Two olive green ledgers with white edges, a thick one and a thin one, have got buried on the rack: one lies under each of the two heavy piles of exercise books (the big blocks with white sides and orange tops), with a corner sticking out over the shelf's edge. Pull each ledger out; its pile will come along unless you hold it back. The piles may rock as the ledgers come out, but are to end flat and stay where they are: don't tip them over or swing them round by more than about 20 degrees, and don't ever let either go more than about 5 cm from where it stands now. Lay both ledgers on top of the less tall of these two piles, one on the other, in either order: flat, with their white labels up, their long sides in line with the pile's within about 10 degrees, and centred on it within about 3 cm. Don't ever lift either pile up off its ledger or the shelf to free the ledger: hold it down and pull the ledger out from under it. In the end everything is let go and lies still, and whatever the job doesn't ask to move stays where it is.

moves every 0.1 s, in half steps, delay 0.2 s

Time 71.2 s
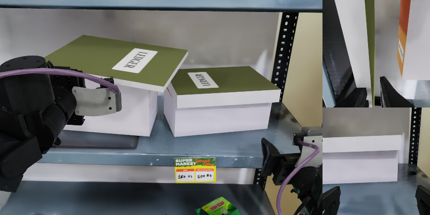C524 R568589404485475596599501516080 L463550398509490599497599510011

L569486544509468483490
L576488547509468483490
L584496547507472483490
L592502546505476486490
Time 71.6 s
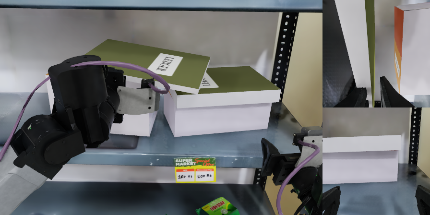C524 R568589404485475596599501516080 L479552405503492600494599508011

L598506546503480488490
L603504543503484490490
L601498541503486488490
L597492536503488486490
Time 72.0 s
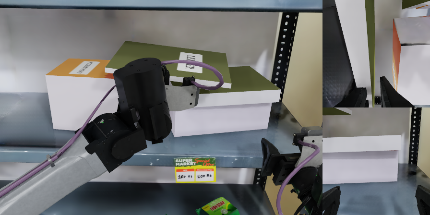C524 R568589404485475596599501516080 L499556414489492599493599507011

L593490534503490486490
L591494534503490490490
L576502526501494494490
L566510522498496498490
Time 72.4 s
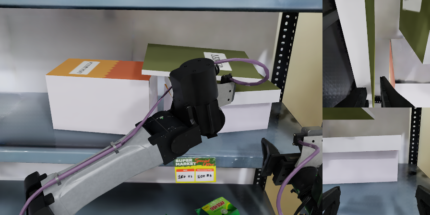C524 R568589404485475596599501516080 L516556421480492598497600507011

L557514519
L553514516498502504490
L549520516496504506490
L549528514494504505490
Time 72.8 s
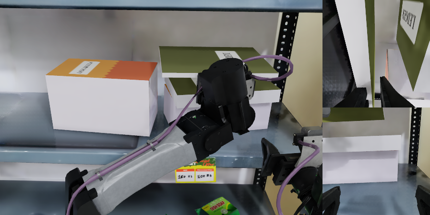C524 R568589404485475596599501516080 L524558425475494597500600507011

L541538511493506507490
L534550507491508511490
L530556506489510515490
L528562506484510519490
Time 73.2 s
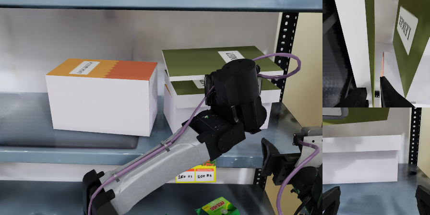C524 R568589404485475596599501516080 L527560426471495596505600507011

L526560506484512523490
L524558504486512525490
L522550504488510521490
L518546502490510521490
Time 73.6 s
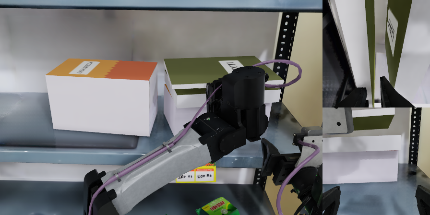C524 R568589404485475596599501516080 L529566427471498596503600503011

L508526497493510515490
L502514496495510510490
L499506494495510514490
L499506494495510514490
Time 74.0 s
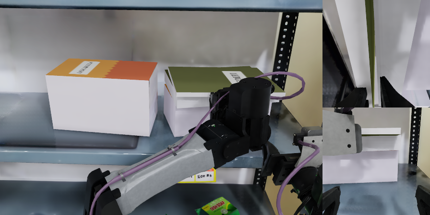C524 R568589404485475596599501516080 L531571428472499596499600501011

L499506494495510514490
L499506494495508514490
L499506494495506514490
L500506496495504512490
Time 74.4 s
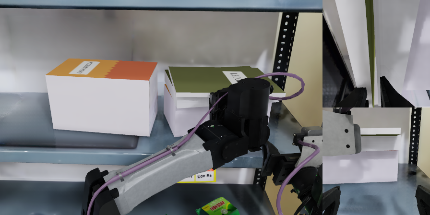C524 R568589404485475596599501516080 L531571428474499597499600501011

L500506496495502512490
L502508498495502510490
L502510498495500510490
L504510500495500510490
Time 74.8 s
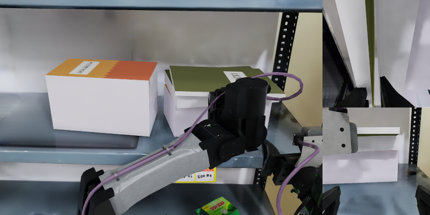C524 R568589404485475596599501516080 L531571427476499597498600501011

L504510500495500510490
L504508500495500510490
L504508500495500510490
L504508500497498508490
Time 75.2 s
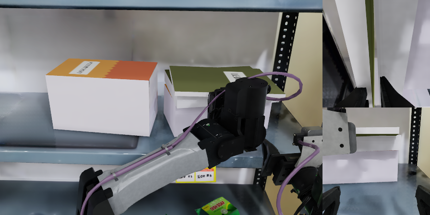C524 R568589404485475596599501516080 L531571427476499597498600500011

L506510502497498508490
L506510502498498506490
L506510502498498506490
L506510502498498506539
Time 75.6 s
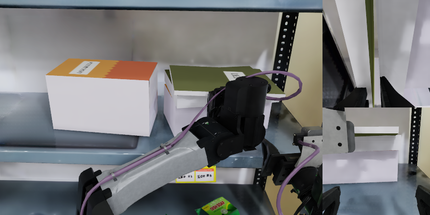C524 R568589404485475596599501516080 L530570427477500597497600500011

L506510502498498506539
L504510504500498504528
L505520508
L505524510
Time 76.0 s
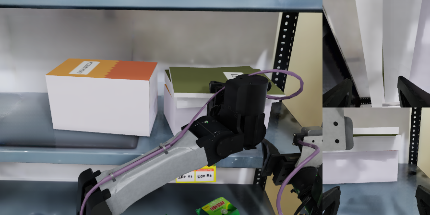C524 R568589404485475596599501516080 L531569426478499597496600500048

L503520510
L501514506
L496506478498506500500
L488500449498514500500
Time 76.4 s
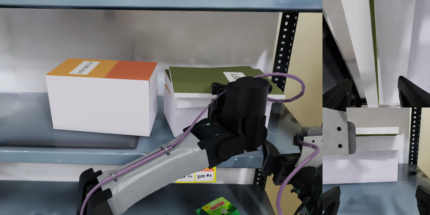C524 R568589404485475596599501516080 L532570426478499597494600499048

L445492433500522498500
L408480424502526494500
R473478506490500499500 L379476432503526488500
R449458514482498496500 L374474441503528484500
